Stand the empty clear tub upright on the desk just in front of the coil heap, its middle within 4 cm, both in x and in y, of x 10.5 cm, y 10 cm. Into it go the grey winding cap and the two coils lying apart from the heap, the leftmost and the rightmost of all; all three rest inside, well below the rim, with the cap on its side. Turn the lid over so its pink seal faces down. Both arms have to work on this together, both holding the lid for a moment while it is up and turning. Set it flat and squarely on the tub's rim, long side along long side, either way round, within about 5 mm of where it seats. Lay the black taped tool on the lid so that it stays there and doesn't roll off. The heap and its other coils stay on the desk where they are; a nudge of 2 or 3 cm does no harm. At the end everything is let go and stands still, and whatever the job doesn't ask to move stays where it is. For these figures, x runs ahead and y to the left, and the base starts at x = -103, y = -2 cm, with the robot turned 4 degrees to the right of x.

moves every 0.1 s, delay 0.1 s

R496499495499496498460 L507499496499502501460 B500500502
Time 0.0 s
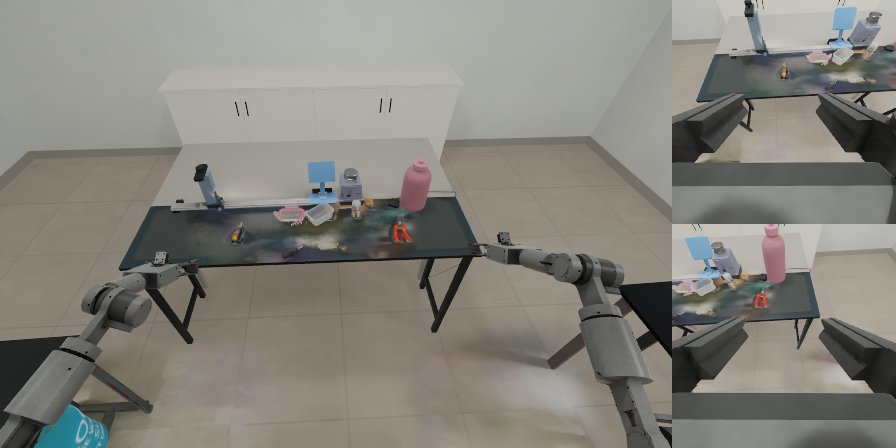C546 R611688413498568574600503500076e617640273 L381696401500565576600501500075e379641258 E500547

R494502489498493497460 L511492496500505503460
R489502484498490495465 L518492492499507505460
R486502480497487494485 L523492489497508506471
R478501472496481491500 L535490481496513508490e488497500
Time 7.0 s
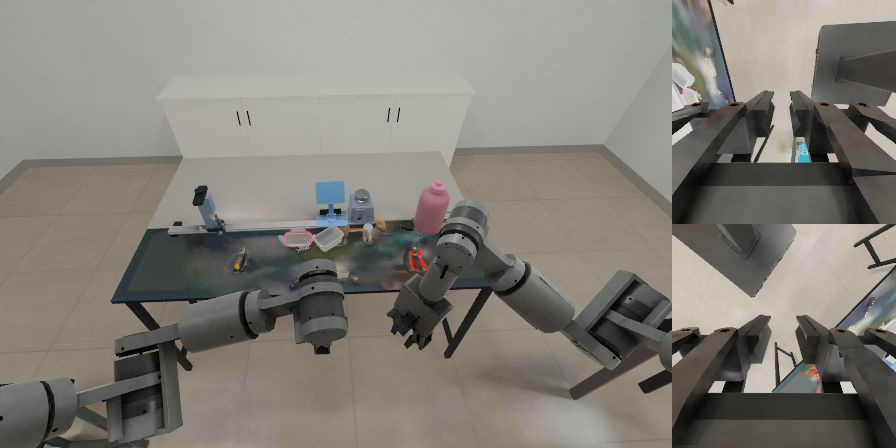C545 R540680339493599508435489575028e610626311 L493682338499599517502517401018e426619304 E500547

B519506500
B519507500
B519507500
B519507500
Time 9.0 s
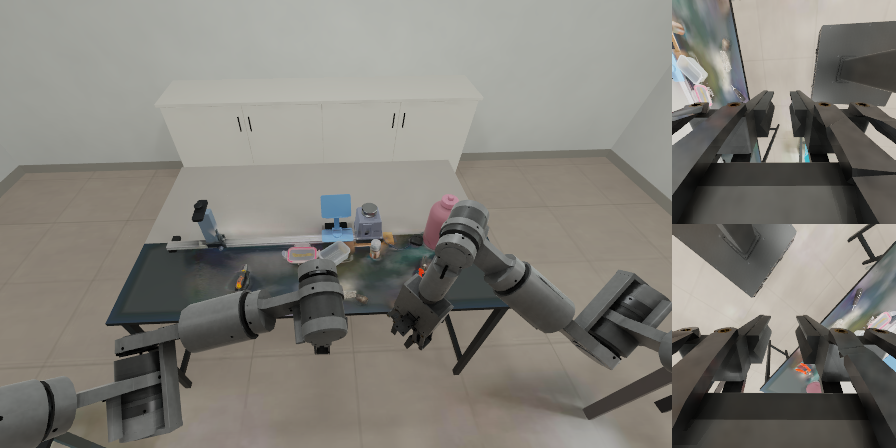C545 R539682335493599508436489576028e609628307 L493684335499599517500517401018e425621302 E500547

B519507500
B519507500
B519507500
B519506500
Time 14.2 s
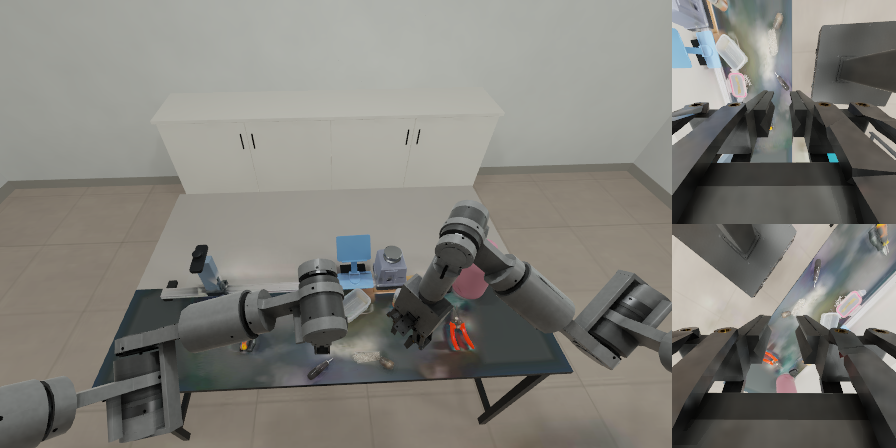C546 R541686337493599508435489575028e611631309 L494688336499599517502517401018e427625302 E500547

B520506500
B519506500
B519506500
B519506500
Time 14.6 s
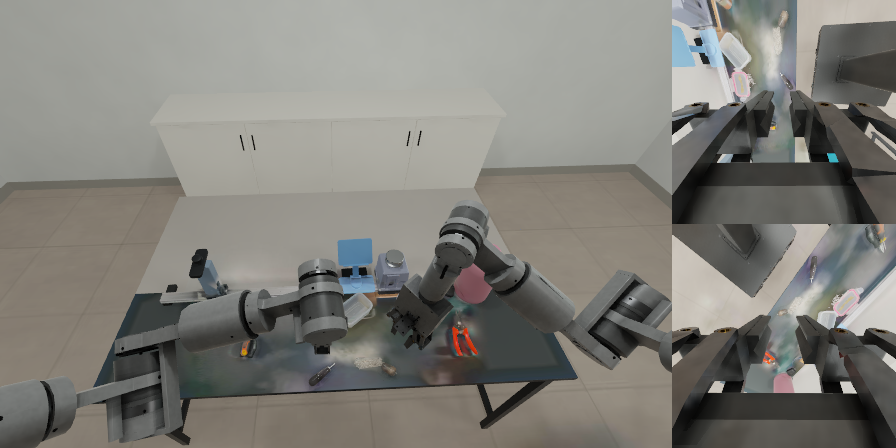C546 R538681336493599508436489576028e607626308 L491683336499599517501517401018e424620302 E500547

B519507500
B519507500
B519507500
B519506500
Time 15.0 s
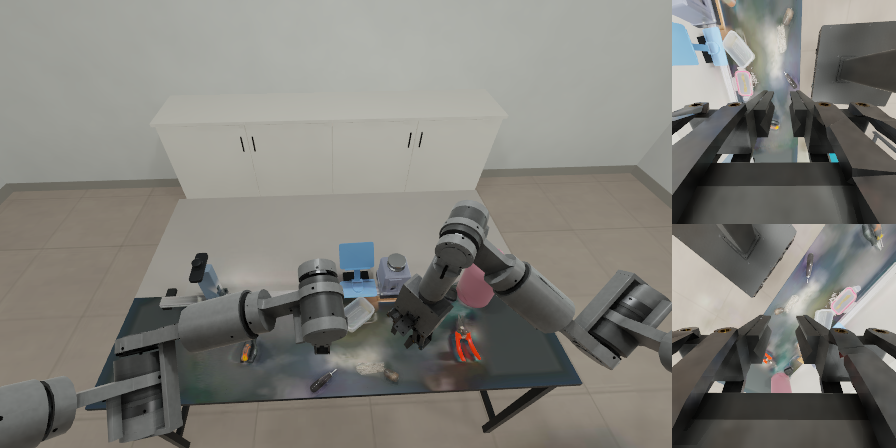C546 R542682336493599508435489576028e612627308 L495684335499599517501517401018e428621301 E500547

B520506500
B520506500
B520506500
B519506500
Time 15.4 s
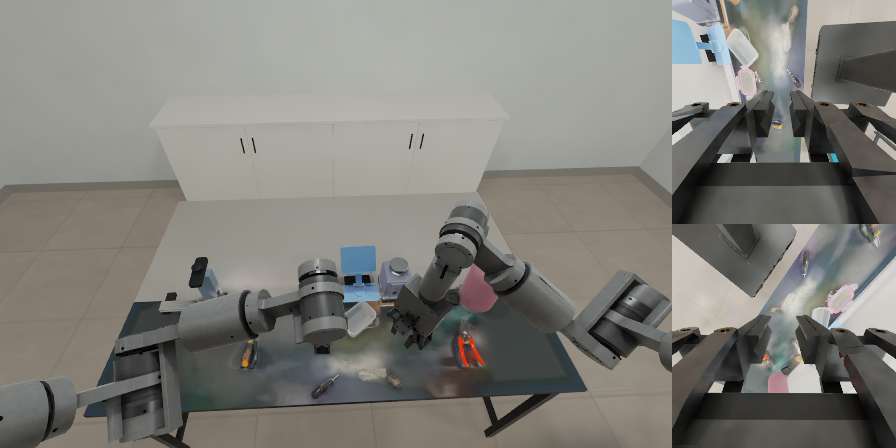C546 R543684337493599508435489575028e613630310 L497686337499599517502517401018e429623303 E500547

B519506500
B519507500
B519507500
B519507500
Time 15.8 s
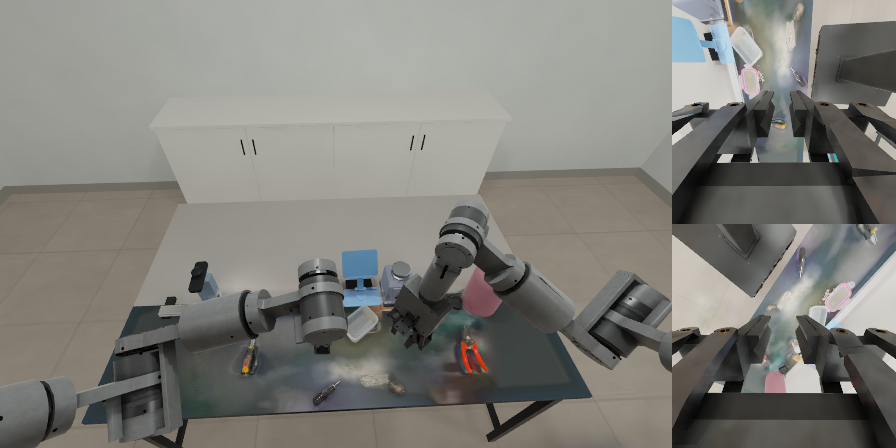C545 R540678336493599508436489576028e609624308 L493680336499599517501517401018e426617303 E500547

B519506500
B519506500
B519506500
B520506500
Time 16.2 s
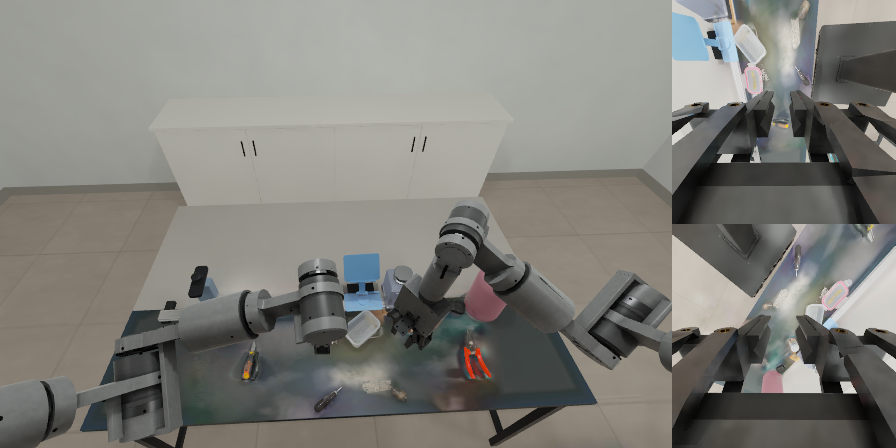C545 R539685335493599508435489575028e609630307 L493687335499599517501517401018e425624301 E500547

B520506500
B520506500
B519507500
B519507500
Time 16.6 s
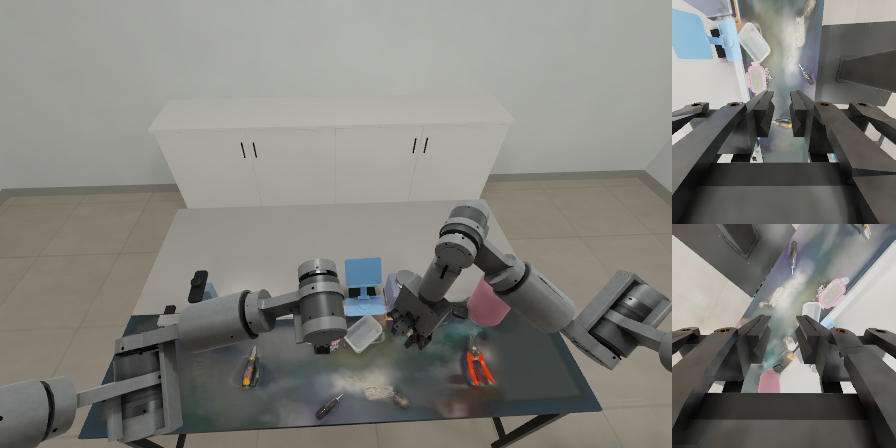C546 R539687336493599508436489576028e609632308 L493689336499599517501517401018e425626303 E500547

B519507500
B519506500
B519506500
B519506500
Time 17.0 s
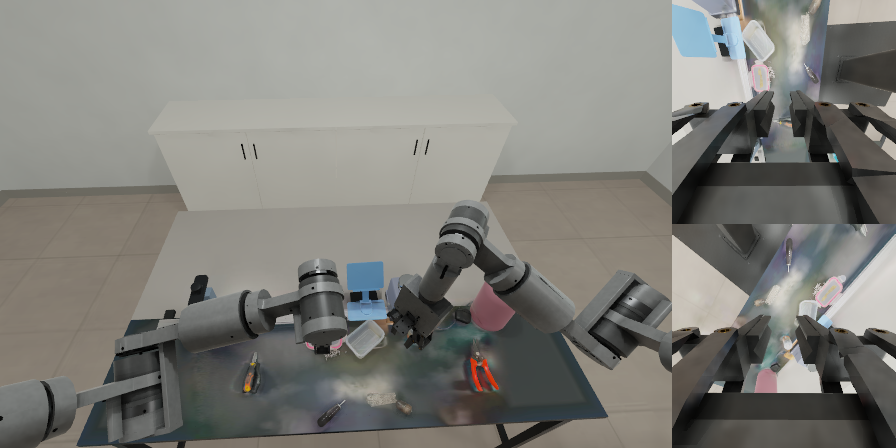C546 R540682335493599508435489575028e610628307 L493684334499599517502517401018e426621300 E500547

B519506500
B520506500
B520506500
B520506500
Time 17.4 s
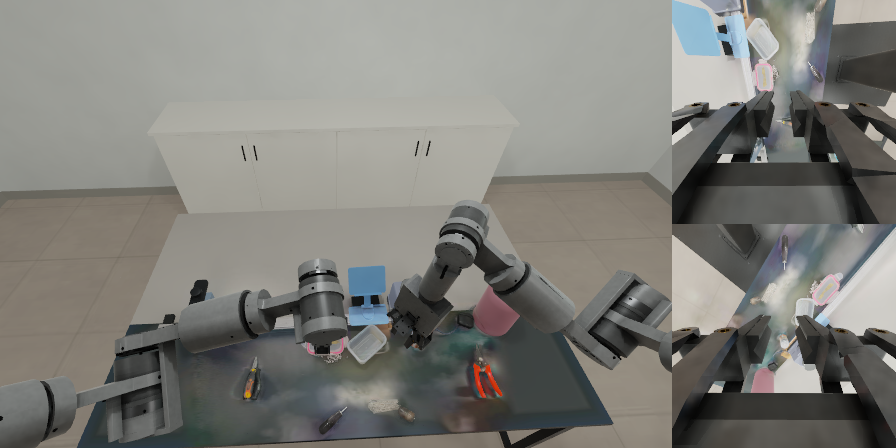C546 R539684334493599508436489576028e609630306 L493686334499599517501517401018e425624301 E500547

B519507500
B519507500
B519507500
B519506500
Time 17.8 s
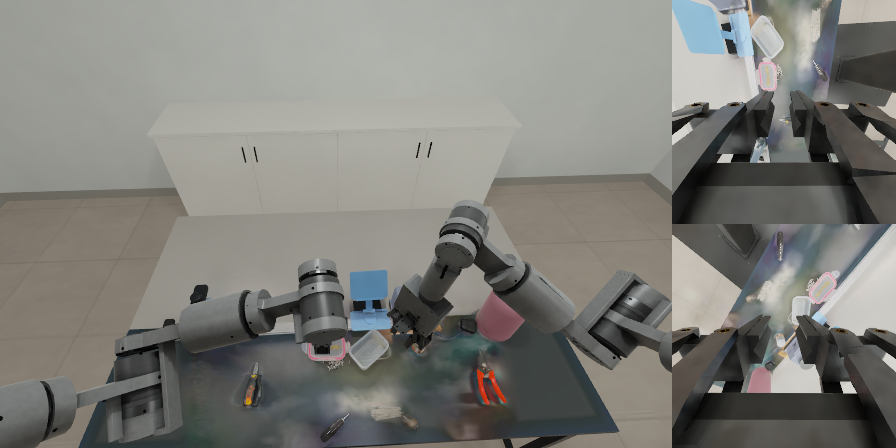C545 R538683338493599508435489575028e608628310 L491685337499599517502517401018e424622303 E500547

B519506500
B519506500
B519506500
B515505500
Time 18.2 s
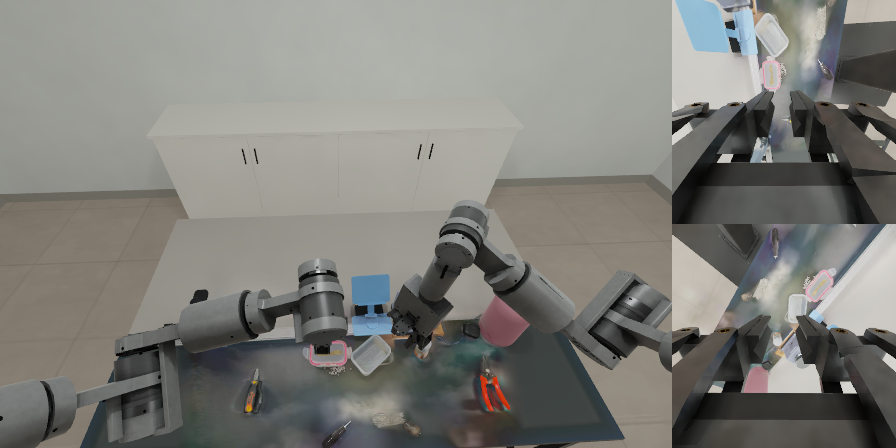C545 R539682337493599508435489575028e609628309 L493684337499599517501517401018e426621302 E500547

B510504500
B505503500
hold
hold
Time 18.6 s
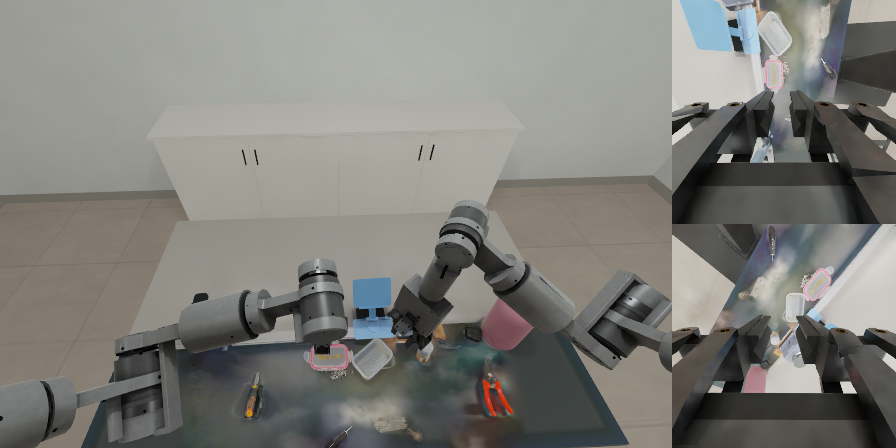C546 R541681334493599508436489576028e610627306 L494683334499599517501517401018e427620300 E500547

R500507500e501507500 L500507500e500507500
R500514500e501514500 L499514500e500514500
R500518500e501518499 L500518500e500518500
R500518500e501519499 L500518500e500518500
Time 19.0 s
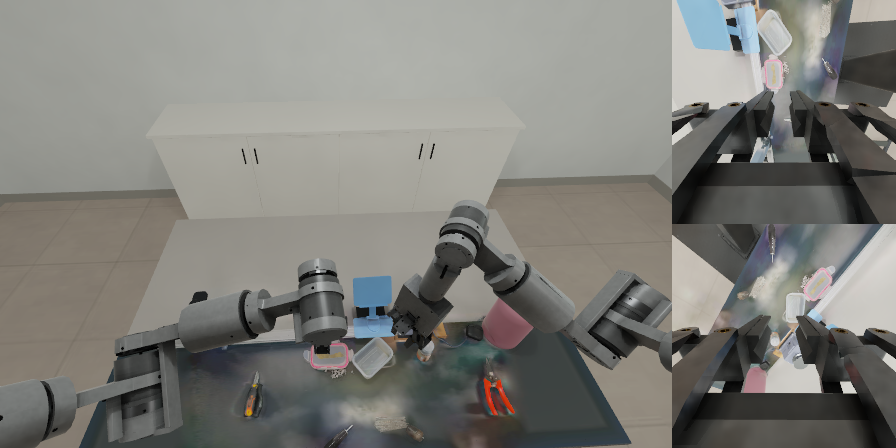C546 R539686332493599508435489575028e609632305 L492688332499599517502517401018e425625297 E500547

R500518500e501519500 L500518500e500518500
R500518500e501518500 L500518500e500518500
R500518500e501518500 L500518500e500518500
R500518500e501518499 L500518500e500518500
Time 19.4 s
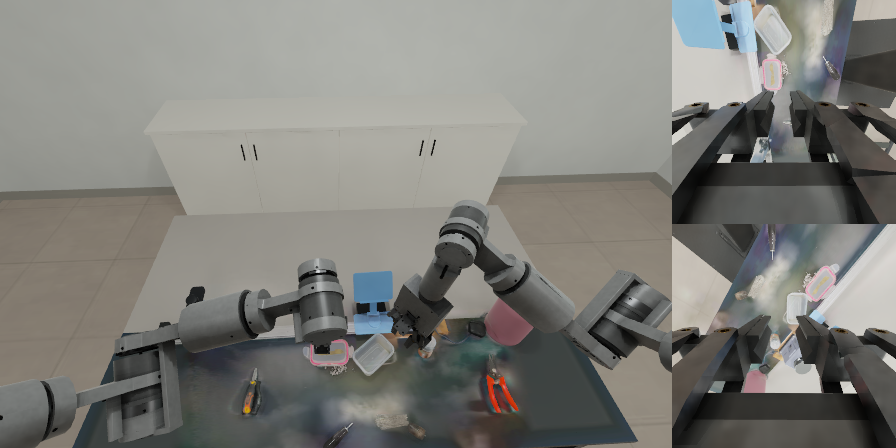C546 R540684338493599508436489576028e610629310 L493685338499599517501517401018e426623304 E500547

R500518500e501519499 L500518500e500518500
R500518500e501519500 L500518500e500518500
R500518500e501519500 L500518500e500518500
R500518500e501518500 L500518500e500518500
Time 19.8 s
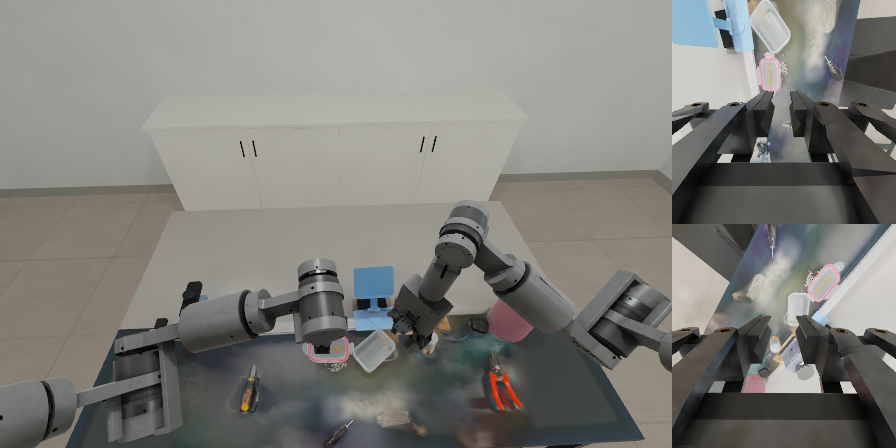C545 R542683336493599508436489576028e612628308 L495684336499599517501517401018e428622303 E500547

R500518500e501518499 L500518500e500518500
R500518500e501519499 L500518500e500518500
R500518500e501519500 L500518500e500518500
R500518500e501518500 L500517500e500518500
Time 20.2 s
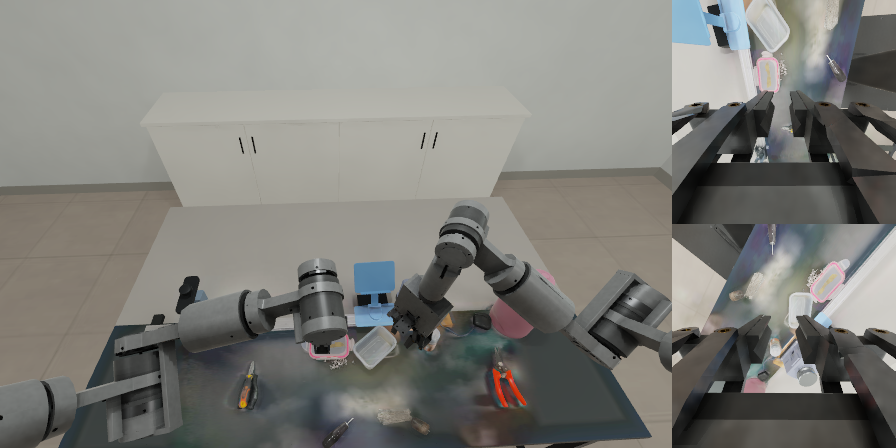C546 R541685333493599508435489575028e611630305 L494687332499599517502517401018e427624298 E500547

R500518500e501518500 L500518499e500518500
R500518500e501519499 L500518500e500518500
R500518500e501519499 L500518500e500518500
R500518499e501518500 L500518500e500518500
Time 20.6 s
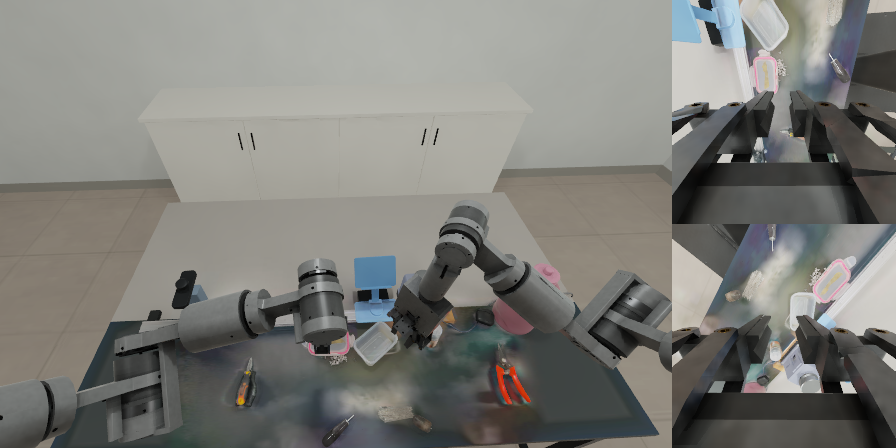C545 R540682339493599508436489576028e610627310 L494683339499599517501517401018e426621305 E500547

R500518500e501518500 L500518500e500519500
R500518500e501519499 L500518500e500518500
R500518500e501518499 L500518500e500518500
R500518500e501518500 L500518500e500518500
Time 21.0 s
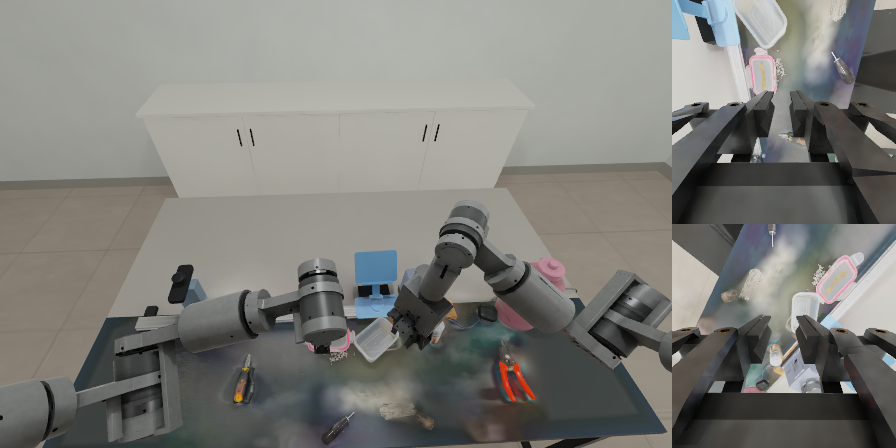C546 R538684334493599508435489575028e608630306 L491686333499599517502517401018e424623299 E500547

R499518500e501518500 L500518500e500519500
R500518500e501519499 L500518500e500519500
R500518500e501519499 L500518500e499518500
R500518500e501518499 L499519500e499518500
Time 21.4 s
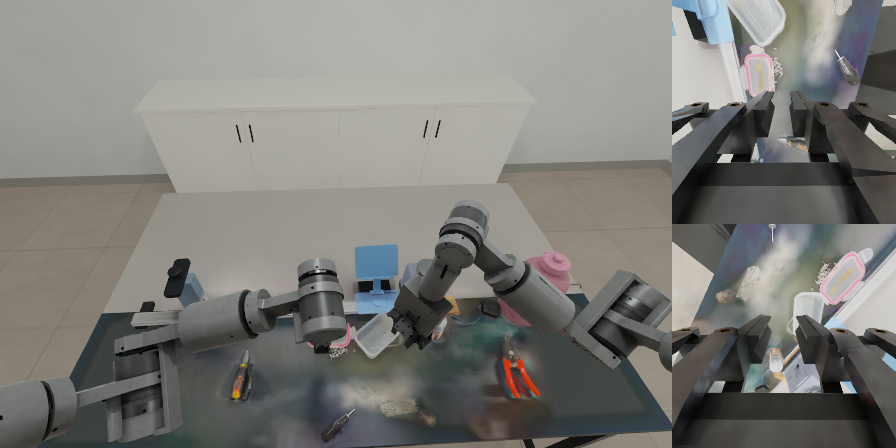C546 R539684334493599508436489576028e609630305 L492686334499599517501517401018e425623300 E500547

R500518500e501518500 L500518500e499518500
R500518500e501518500 L500518499e500518500
R499518500e501519499 L500518500e500518500
R500518500e501519499 L500518500e500518500
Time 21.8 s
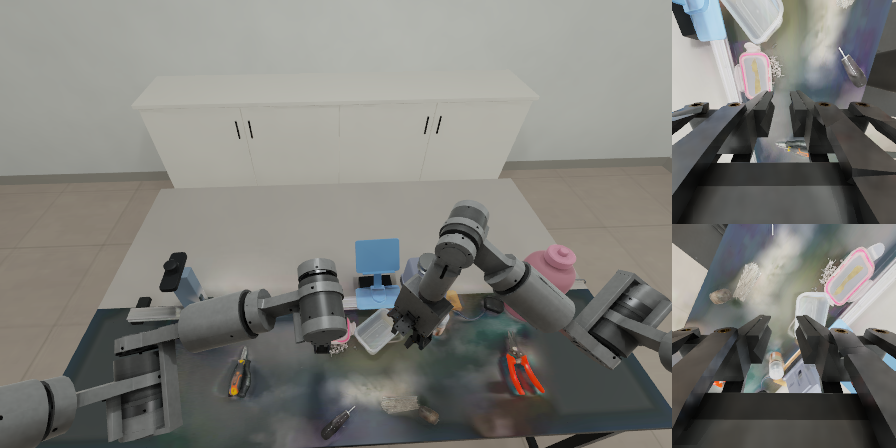C546 R537685336493599508435489576028e606630308 L490687336499599517501517401018e422624302 E500547

R500518500e501519500 L500518500e500518500
R500518500e501518500 L500518500e500518500
R500518500e501518500 L500518500e500518500
R500518500e501518499 L500518500e500518500
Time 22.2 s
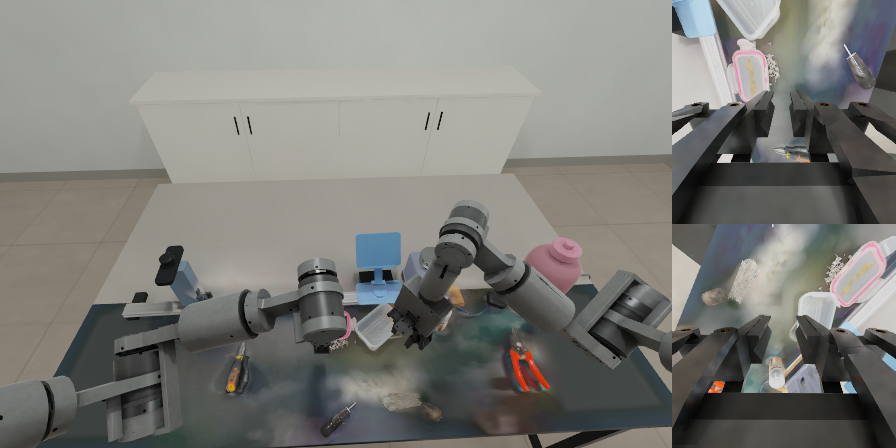C545 R540683336493599508435489575028e609628309 L492684335499599517502517401018e426622301 E500547

R500518500e501519499 L500518500e500518500
R500512500e501513500 L500512500e500512500
R500506500e501507500 L500506500e500507500
R500503500e501504500 L500503500e500504500
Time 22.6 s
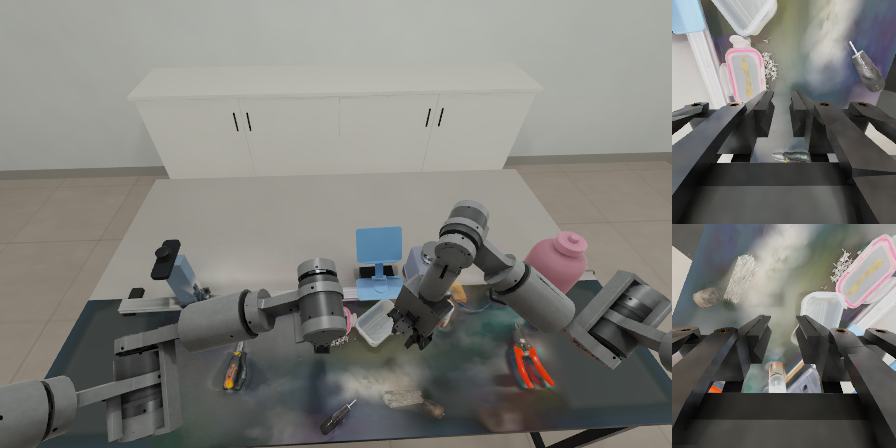C545 R540681335493599508436489576028e609626306 L493682335499599517501517401018e425620301 E500547

R500503500e501504500 L500503500e500504500
R500503500e500505501 L500503500e501505501
R500503500e500506501 L501503500e501505501
R500503499e500506502 L500503500e501506502
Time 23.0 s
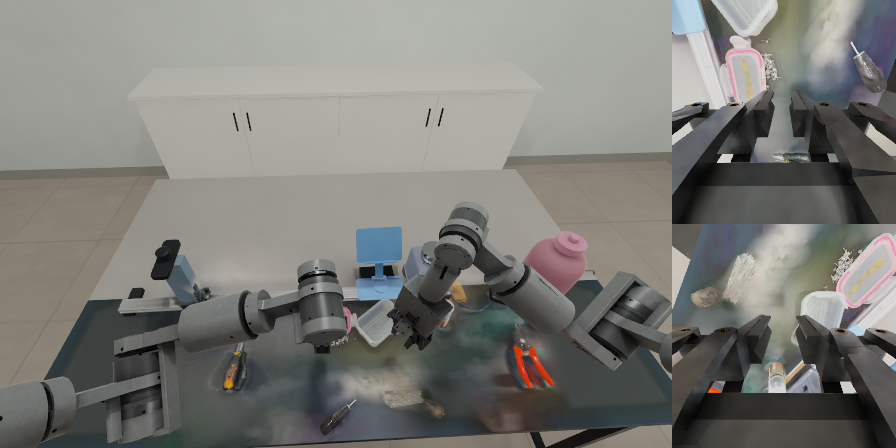C545 R540682335494599508436490576028e609626306 L493683335499599517501517401018e425620301 E500547

R500504499e501505501 L500503500e500505501
R500503500e501504500 L500503500e500503501
R500503500e500505500 L500503500e500504501
R500503500e500505501 L500503500e501505501
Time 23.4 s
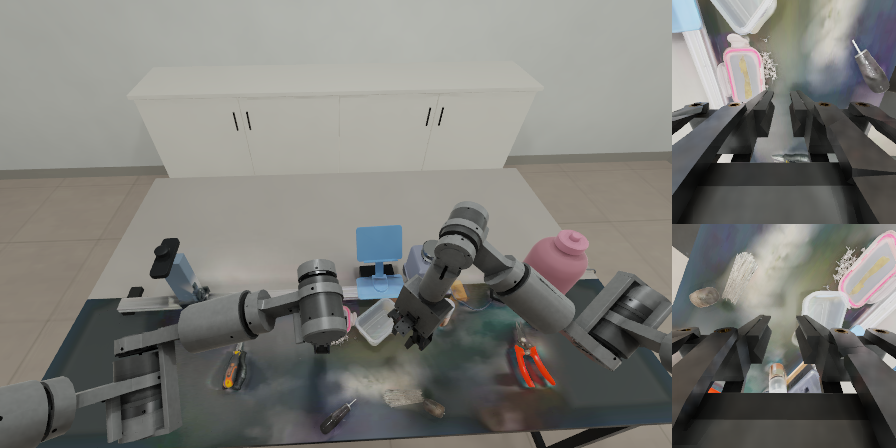C545 R540682335494599508436490576028e609626306 L493683335499599517501517401018e425620301 E500547

R500503500e500506502 L500503500e501506501
R500503500e500506502 L500503500e501506502
R500504500e500505501 L500504500e500505501
R499502500e500503500 L501502500e500503500
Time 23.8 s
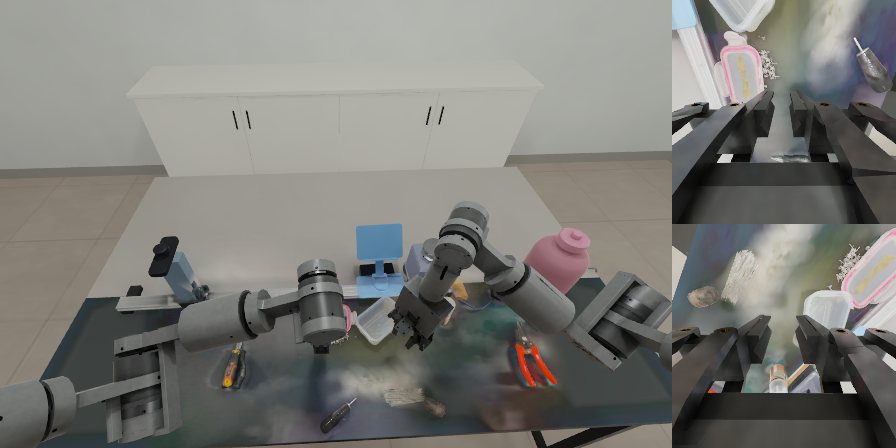C546 R541687340494599508436490576028e610632312 L493688340499599517501517401018e426625306 E500547

R500503500e500504500 L500503500e500504500
Re501504501 L500502499e500504501
Re500503502 Le500503501
Re500503502 Le501503501
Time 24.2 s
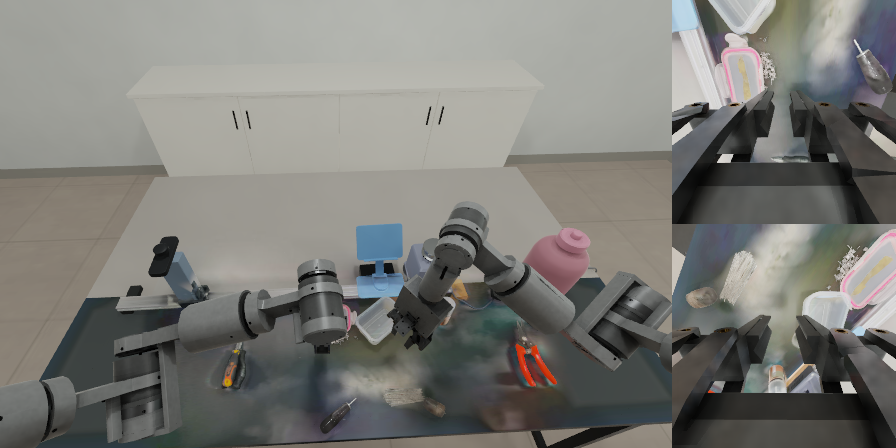C546 R541687340493599508435489576028e610632312 L494688340499599517501517401018e426625306 E500547

Re500503502 Le501503501
Re500503501 Le500503502
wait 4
L499506505
L498510511500499500500
L496521521e490493517
L495530528500498500500e488491521
L494530529
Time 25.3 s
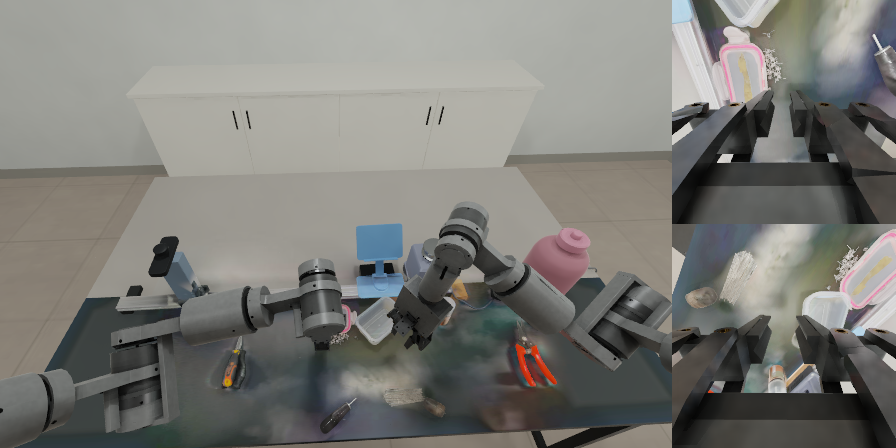C546 R541687340493599508435489576028e610632312 L492697348499599517503517401018e424624309 E500547

L496527524500498500500
L498520514
L499515505e496495508
L500508501e495496508
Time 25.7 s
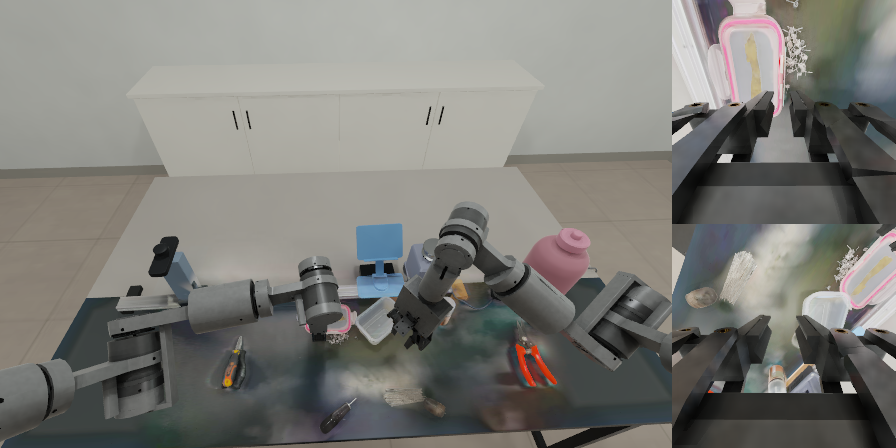C546 R541687340493599508435489576028e610632312 L491706354498599517505517402018e422622312 E500547

L499502502
hold
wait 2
L501504502
L502507504500499500500
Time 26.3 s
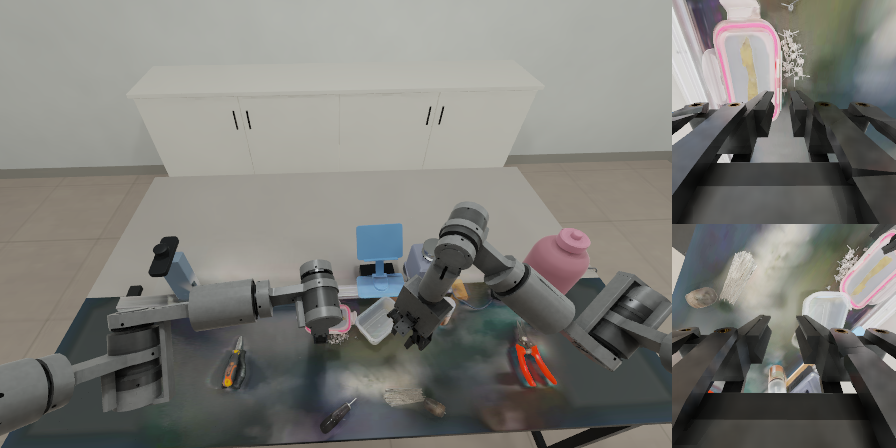C546 R541687340493599508435489576028e610632312 L491707354499599517505517402018e422621314 E500547

L502512504
L502515504e501496505
L501513503e499494508
L501509502
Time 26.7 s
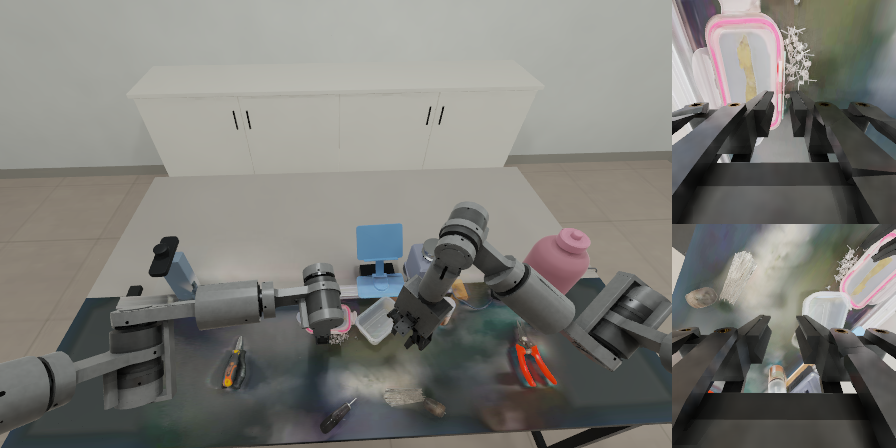C546 R541687340493599508435489576028e610632312 L492712356499599517505517402018e423620315 E500547

L500505501500500500482
L500502500500500500482
L500501500500499499487
L500500500500499500488
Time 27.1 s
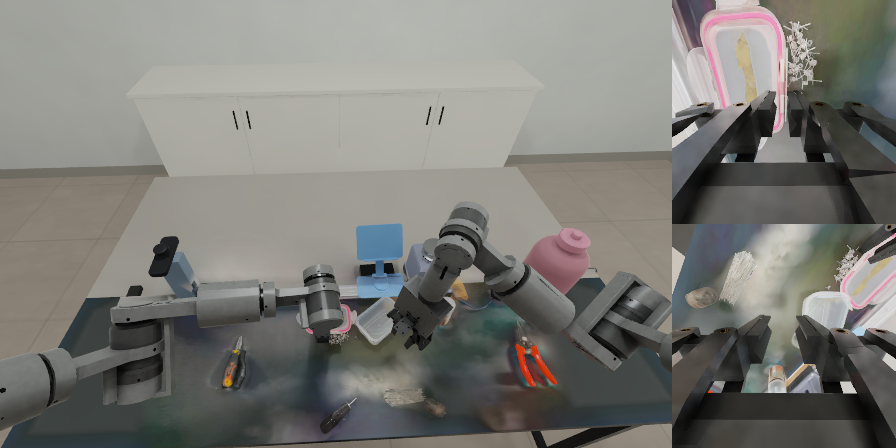C546 R541687340493599508435489576028e610632312 L492713356499599517505517402012e423619315 E500547

L500500500500500500488
L499495500
L499489500
L495479501
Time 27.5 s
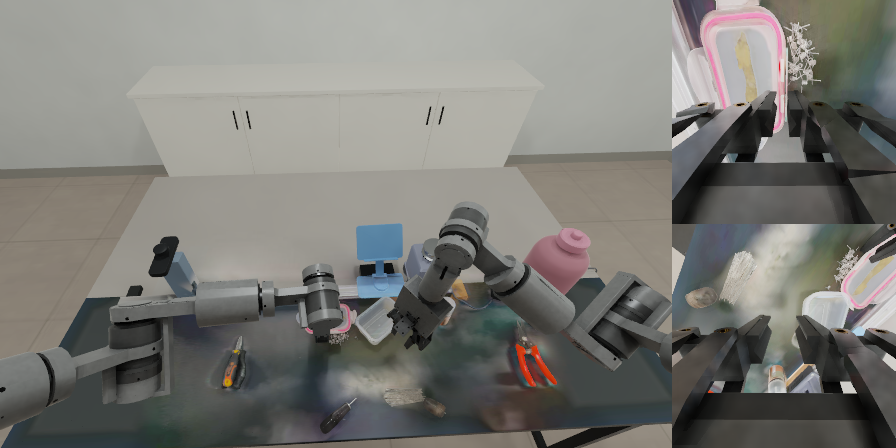C546 R541687340493599508435489576028e610632312 L492712356499599517505517402012e422619316 E500547

L492471502e487490517
L493476503e489489517
L495483503
L497493501
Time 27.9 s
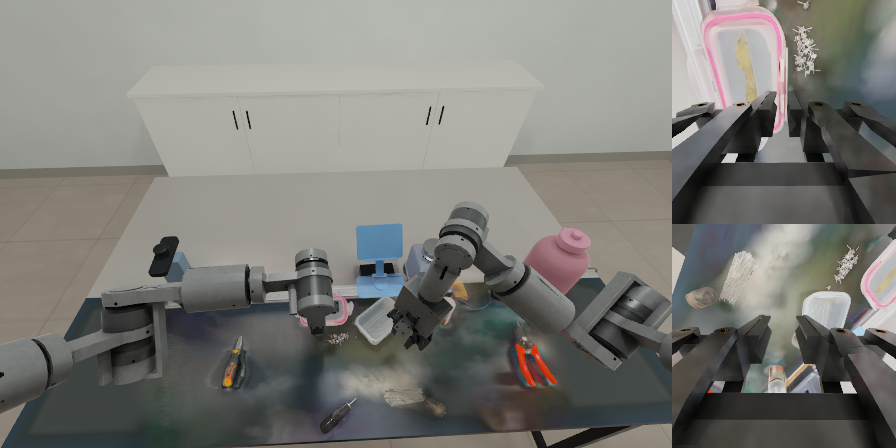C546 R541687340493599508435489576028e610632312 L489702357499599517506517402012e419616321 E500547

L499498500
L499500500
hold
hold
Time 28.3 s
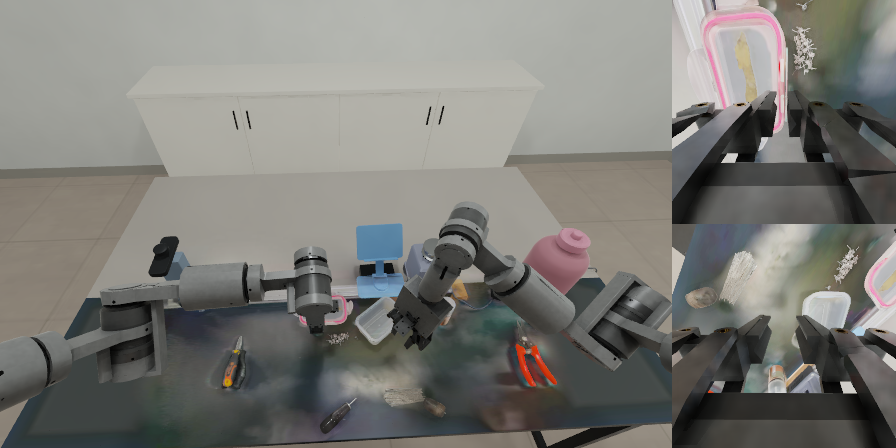C546 R541687340493599508435489576028e610632312 L489701357499599517505517402012e418616321 E500547

hold
L500508501
L500516501
L500524500
L499530499
L500523499
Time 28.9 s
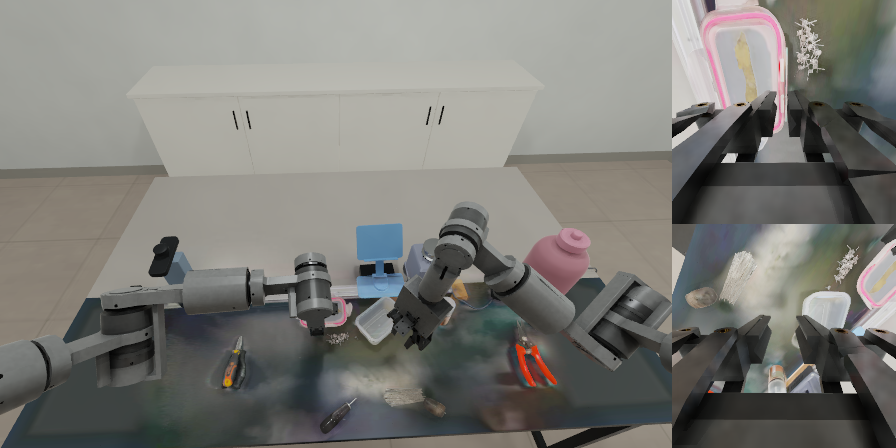C546 R541687340493599508435489576028e610632312 L489710357499599517507517402012e418617320 E500547

L500513499e501498502
L500506500500500500514e500496505
L500501502500500500511
L500500501500500500510
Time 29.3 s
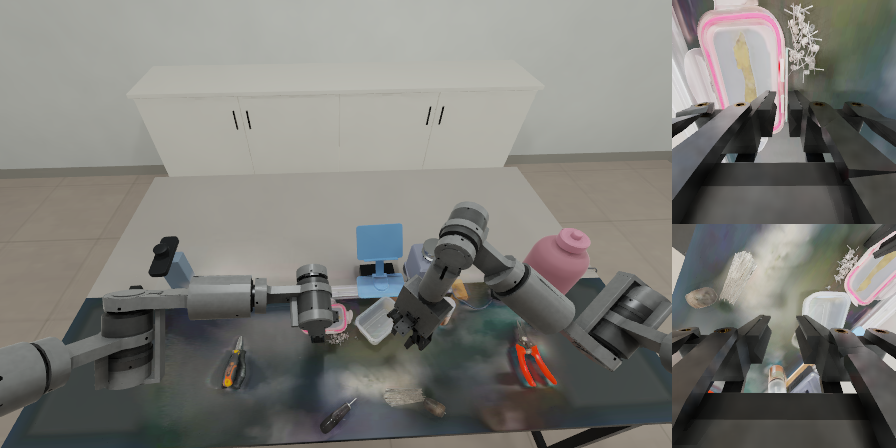C546 R541687340493599508435489576028e610632312 L489713357499599517505517402016e419617319 E500547

hold
hold
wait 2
L500498499
L500496497
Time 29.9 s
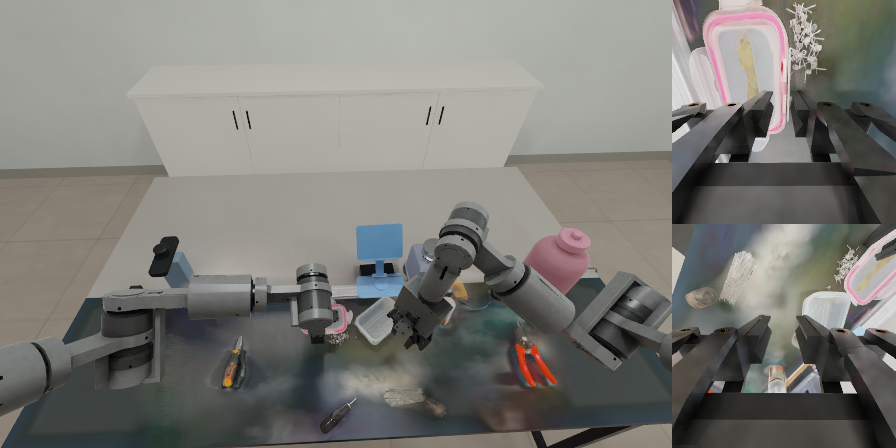C546 R541687340493599508435489576028e610632312 L489713357499599517506517402020e419617320 E500547

L500495497
L500495497
L500498499
Le499496504
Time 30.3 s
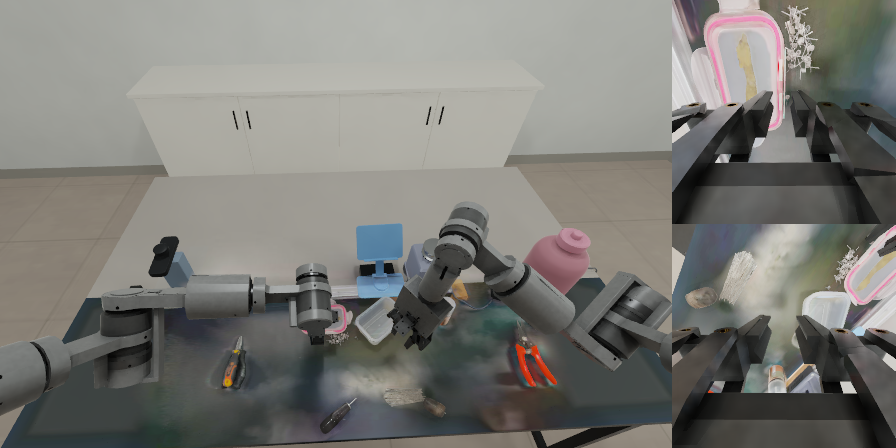C546 R541687340493599508435489576028e610632312 L489711355499599516505517402020e418617320 E500547

Le499497504
hold
hold
hold
